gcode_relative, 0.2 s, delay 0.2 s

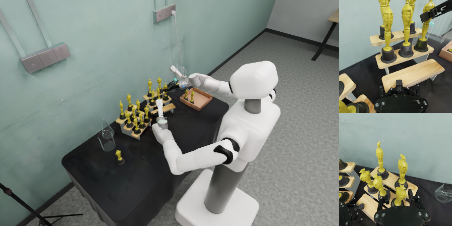R 661 -193 201, 84 21 -51, 24 -97 -1, 48. L 627 -50 70, 71 -60 -37, -64 -77 0, 0. Camera -118 752 1115, 45 -57 -69, -78 -62 0

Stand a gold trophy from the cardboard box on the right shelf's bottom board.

T1 G91 G1 X-21.5 Y-9.9 Z0.6 A0.0 B0.0 C0.1 S48.0
